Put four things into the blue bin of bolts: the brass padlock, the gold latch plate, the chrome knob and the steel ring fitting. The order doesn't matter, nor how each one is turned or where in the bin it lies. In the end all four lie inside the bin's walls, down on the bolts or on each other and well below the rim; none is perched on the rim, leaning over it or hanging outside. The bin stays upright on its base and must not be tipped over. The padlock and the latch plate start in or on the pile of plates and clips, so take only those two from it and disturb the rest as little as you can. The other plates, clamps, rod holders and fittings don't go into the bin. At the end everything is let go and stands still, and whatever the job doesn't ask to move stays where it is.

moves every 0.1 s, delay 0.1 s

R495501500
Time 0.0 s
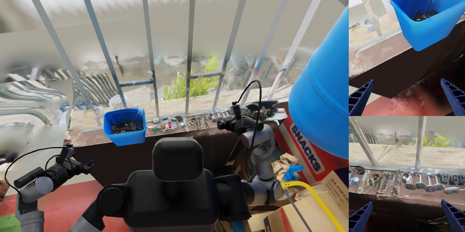C555 R574742412474559576595503531104e605742318 L393741356525559576594504466104e400699243

R491503500
R475508500497500499491
R462511501496500498491e501491518
R447514500495499497486e498489526
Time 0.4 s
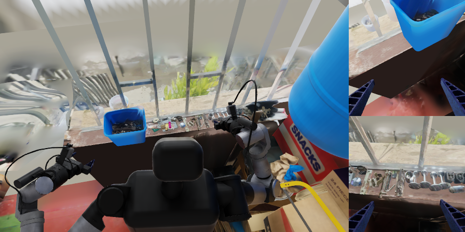C555 R567745413475561575596504529098e604742321 L393741356525559576594504466104e400699243

R442517500494500497490
R437517500494499497485
R436517500495499497490
R437518500494499497486e472488542
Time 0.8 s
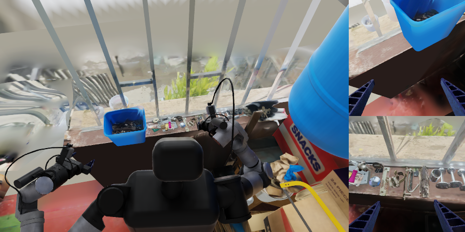C555 R543751413479568570596503527080e597739336 L393741356525559576594504466104e400699243

R438519500494499498490e470484541
R442518502495500496485
R439519500494500497490
R439518500494500497485e451488529
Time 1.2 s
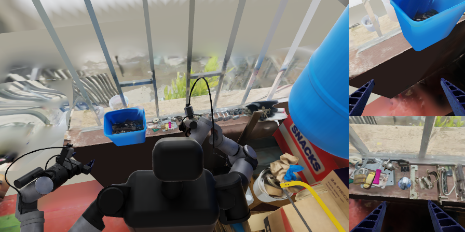C555 R514760413481575563597502526059e578735353 L393741356525559576594504466104e400699243

R441518500493500497490e452483525
R449515501495500497488
R456514501496501498492
R473509501497501498494e478485510
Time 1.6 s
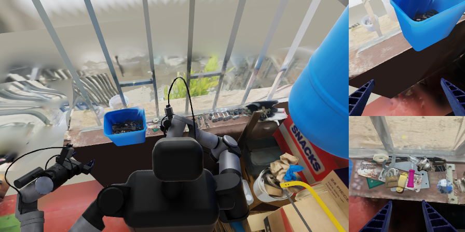C555 R492766413484580557597501525043e561731360 L393741356525559576594504466104e400699243

R485505501e492482509
R497501503
hold
hold
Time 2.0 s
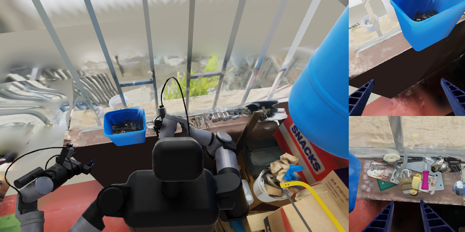C555 R488767413485581556597500525041e556727363 L393741356525559576594504466104e400699243

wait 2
R498511506500495500500
R495522512500490500500
R497529515499493499500
R497529516
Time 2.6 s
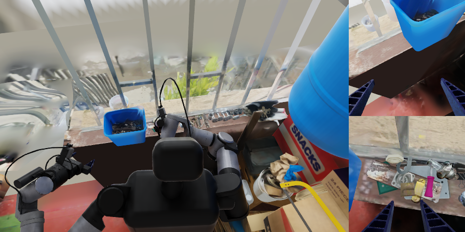C555 R486774418480581555594500534041e557729362 L393741356525559576594504466104e400699243

R497521512
R497514507
R497507504500500500473
R499503501500500500473e501496502
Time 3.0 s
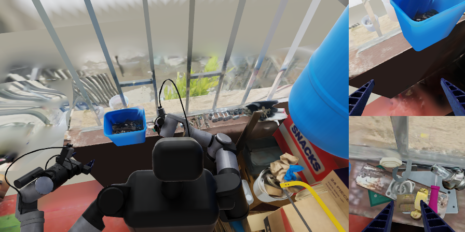C555 R486780422480581555594500534029e556730361 L393741356525559576594504466104e400699243

R499501499500499500485e502496502
R500501499500499500489
R500501500500500500489
R500501500500500500489
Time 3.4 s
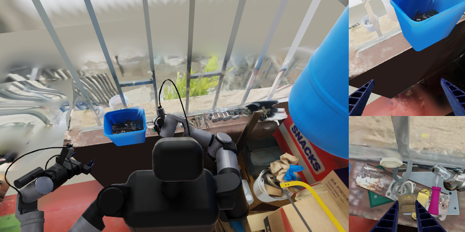C555 R485780421480581555594500534026e557728362 L393741356525559576594504466104e400699243

hold
R500488501
R499475503
R497450507500500503490
R496435508499500505490
R491430507496499515490
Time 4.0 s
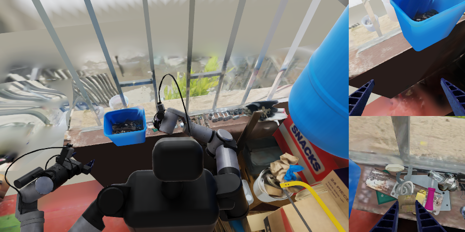C555 R485764422477582553594504535026e556723365 L393741356525559576594504466104e400699243

R487434503492498524490
R472444500491499525490
R454454496492500523490
R439473490494499517490
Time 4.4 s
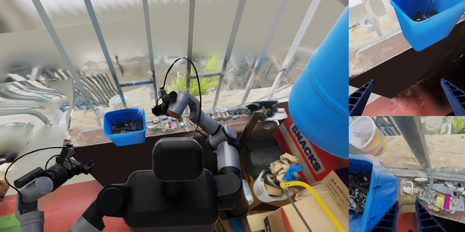C555 R472741421449576541586539534026e554716366 L393741356525559576594504466104e400699243

R434487490496499511490
R431496487497499507490
R432498488498500506490
R434504488498499505490e460483493
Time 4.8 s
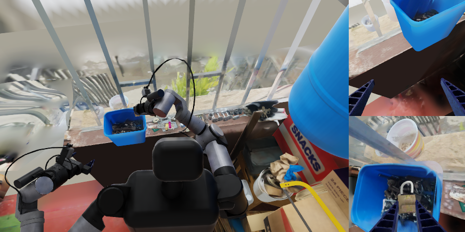C555 R447738417440571537580551532026e540714366 L393741356525559576594504466104e400699243

R436510489498499505490e461482490
R466508495e478488494 Le500500500
R491502498e497492500 Le500500500
R492517502
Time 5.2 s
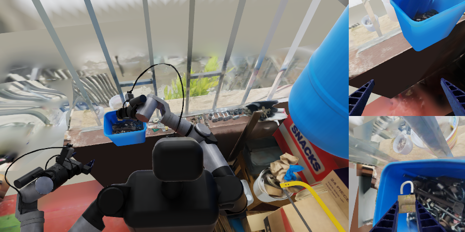C555 R427741413436568535576556532026e528709363 L393741356525559576594504466104e400699243

R491517500e497501499 Le500500500
R497509497e502496502 Le500500500
R491516501501500501490
R491517500e496502498 Le500500500
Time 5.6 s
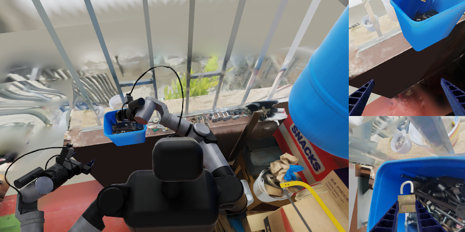C555 R425747413435568535576556532026e527708363 L393741356525559576594504466104e400699243

R497510497e500496501 Le500500500
R498516503
R498517502e500502500 Le500500500
R498529499
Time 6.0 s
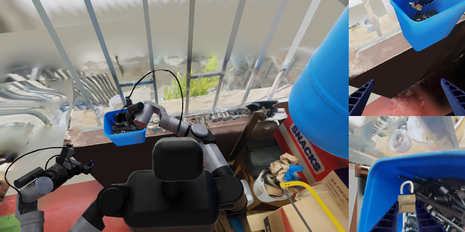C555 R422756412435568534576557531026e526709362 L393741356525559576594504466104e400699243

R498516502e500501500 Le500500500
R500517499
R499513502
R501511501500501500514
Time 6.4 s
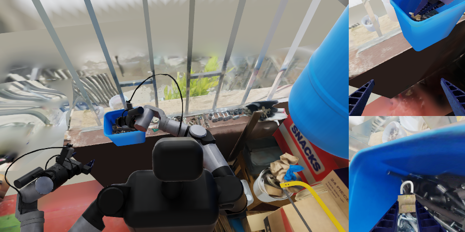C555 R422762413435568535576557532026e526711362 L393741356525559576594504466104e400699243

R499504499500500500513
R498499499500499500508e501493502
Re501493502
R502498503
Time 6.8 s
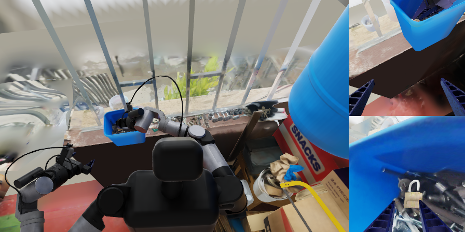C555 R421764412435568534576557532037e526711361 L393741356525559576594504466104e400699243

R501499502
hold
hold
hold
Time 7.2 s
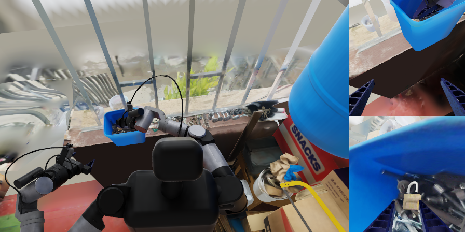C555 R422764412435568535576557531037e526710362 L393741356525559576594504466104e400699243

hold
hold
hold
R502487501
R503475501
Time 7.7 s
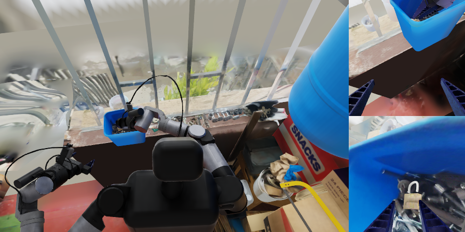C555 R422763412435568535576556531037e526709362 L393741356525559576594504466104e400699243

R504453500
R506438499
R524440503501502498500
R542453505502504495500
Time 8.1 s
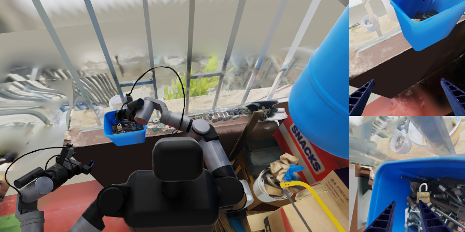C555 R428741413437569536578555530037e533699365 L393741356525559576594504466104e400699243

R557475508502504493500
R564491507502504492500
R569501507502505490494
R568503506502505489494
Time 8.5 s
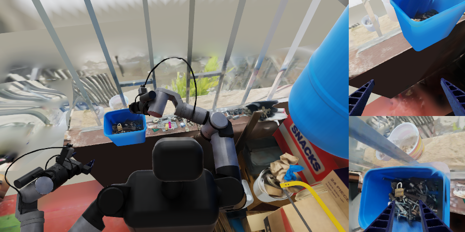C555 R455735418449575543586544525035e549693369 L393741356525559576594504466104e400699243

R565514503502507488494
R563525499502509486500
R550544489502509483500
R538555484503509483500
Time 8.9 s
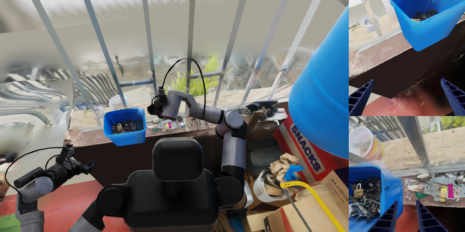C555 R481744419472581551596525513030e560693369 L393741356525559576594504466104e400699243

R526562478502508483500e488528502
R519562477502508484500e478532501
R510548480501506489500
R508532487500503492500
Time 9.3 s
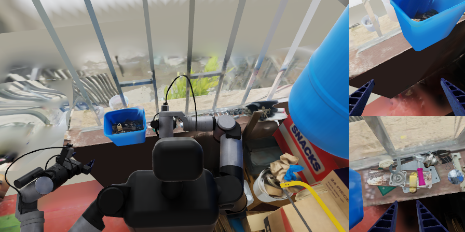C555 R490768411496583556600504501030e557701369 L393741356525559576594504466104e400699243

R504514494500502496500
R502505498
hold
hold
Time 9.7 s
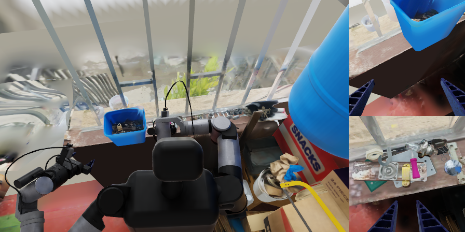C555 R491771410500583556600501499030e554704369 L393741356525559576594504466104e400699243

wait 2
R499510505
R499519512
R501526514
R501527516500499500500
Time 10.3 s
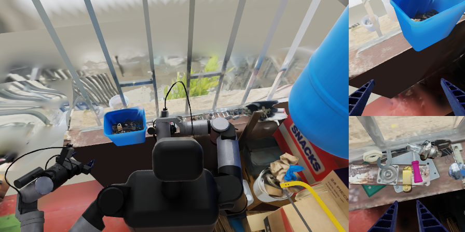C555 R491777414500582557600501500030e553706369 L393741356525559576594504466104e400699243

R501521512
R502514507
R500506503500500500477
R500503501500500500477
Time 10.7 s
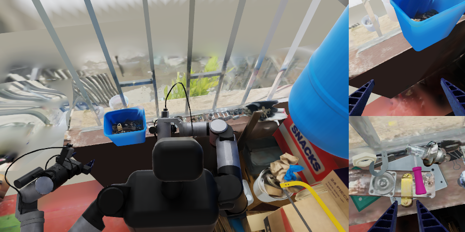C555 R491783418499582557600500500018e553709368 L393741356525559576594504466104e400699243

R499501500500500500490
R500501500500500500491
R500501499500500500491
R500501499500500500491
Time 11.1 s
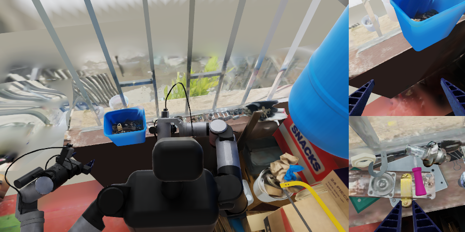C555 R491783418499582557600501500017e553709368 L393741356525559576594504466104e400699243

R499488501
R499475503
R496451509500499502490
R495437511499497504490
R485431509498491512490
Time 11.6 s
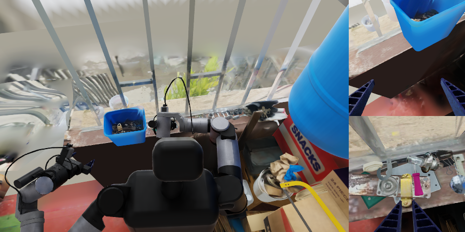C555 R490767420496584555600502503017e555702369 L393741356525559576594504466104e400699243

R478434505495486519490e529487499
R465443501494485521490e516497499
R454452497494486521490
R442470493496489516490
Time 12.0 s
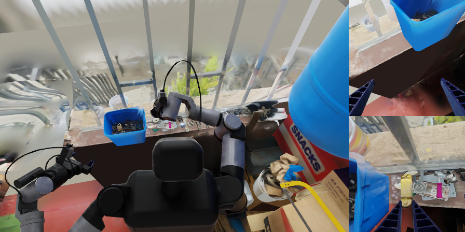C555 R476744419462582542592530524017e557697369 L393741356525559576594504466104e400699243

R435483492497493512490
R431493487497494508490
R433495490498496506490
R435504490499496506490
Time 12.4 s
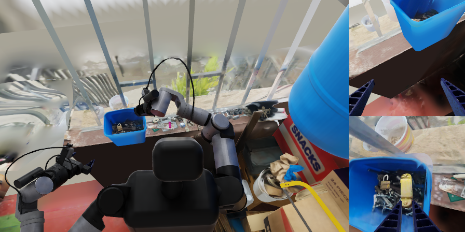C555 R451740415449578536585542530017e545697368 L393741356525559576594504466104e400699243

R439511492498497505490
R459528495499498503490
R476540497
R491548501
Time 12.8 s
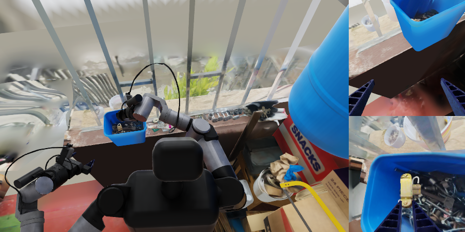C555 R429748411442575532581548534017e527700363 L393741356525559576594504466104e400699243

R494546499
R499535501
R500524500
R499510501499500500514
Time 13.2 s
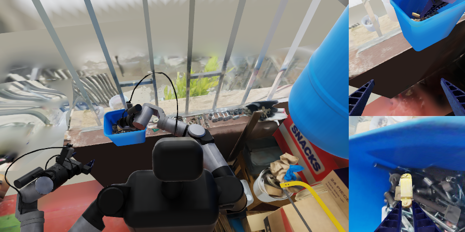C555 R427765411442575532581548534017e524708361 L393741356525559576594504466104e400699243

R500504500499500500512e500494501
R500499500500501501508e503493503
R502499503
hold
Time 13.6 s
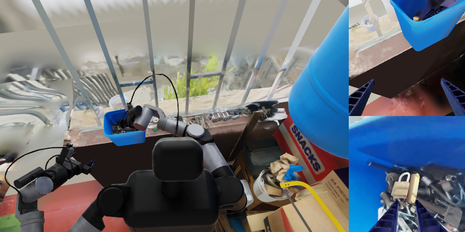C555 R427767411442575532581548533027e524708361 L393741356525559576594504466104e400699243

hold
hold
hold
R501489500
R502479500
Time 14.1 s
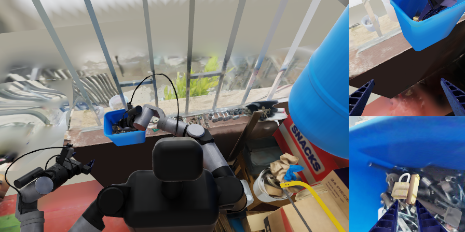C555 R427765411442575532581548533027e525706362 L393741356525559576594504466104e400699243

R504459501
R505445501
R514440503501499500500
R523443504502499498500
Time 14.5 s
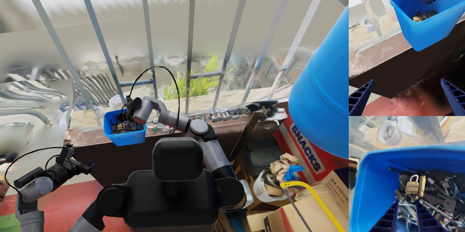C555 R430746411443576531581548533027e530698364 L393741356525559576594504466104e400699243

R542462508504500496508
R555481507505499495508
R563496509504499493511
R562500508504498493507
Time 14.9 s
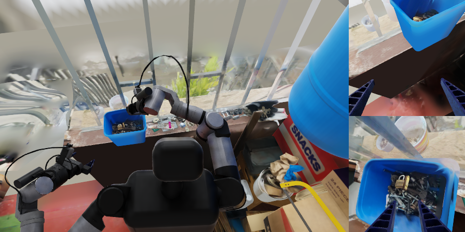C555 R452735415448578536584540536038e546691368 L393741356525559576594504466104e400699243

R563506507505498493510
R563510506505499493507
R561519504505499492506
R559525503505499491500
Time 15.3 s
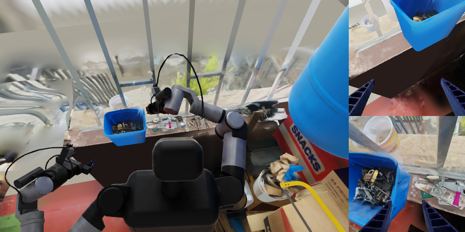C555 R478738419456580541587528540048e566692368 L393741356525559576594504466104e400699243

R555534499504499491500
R552539498505499492500
R550544497505499492500e535524487
R548546496504499491500e532525485
